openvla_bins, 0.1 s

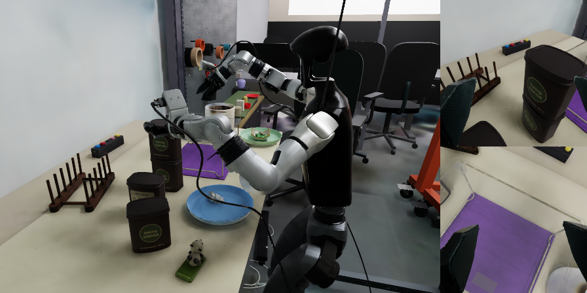R -73 -197 1151, -75 65 14, -22 -44 87, 76. L -156 -63 806, -57 -13 81, 81 -24 53, 85. Camera 506, 0 -92 -38

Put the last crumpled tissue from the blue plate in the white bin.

127 134 120 130 121 123 228 128 128 128 128 128 128 253
